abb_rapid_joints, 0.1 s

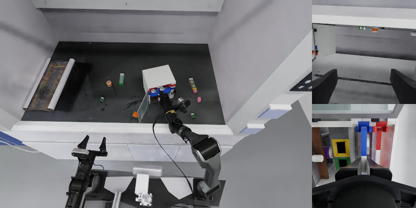R joints 33 110 -57 13 -47 83, 471 -43 118, 92 39 -1, 1 0 100, 9. L joints -4 0 3 -1 8 -3, 187 283 90, 99 -8 -7, 7 100 -7, 86. Camera -86 -37 940, 51 2 -86, 6 -100 1
T_ROB_R: MoveAbsJ [33.0,109.7,-56.8,12.6,-47.2,82.6], vmax, fine, tool0;
T_ROB_R: g_MoveTo 8.9;
T_ROB_L: MoveAbsJ [-3.5,-0.3,2.7,-0.9,7.7,-3.1], vmax, fine, tool0;
T_ROB_L: g_MoveTo 85.8;

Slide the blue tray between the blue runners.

T_ROB_R: MoveAbsJ [32.7,110.1,-58.6,12.4,-46.8,82.4], vmax, fine, tool0;
T_ROB_R: g_MoveTo 0.0;
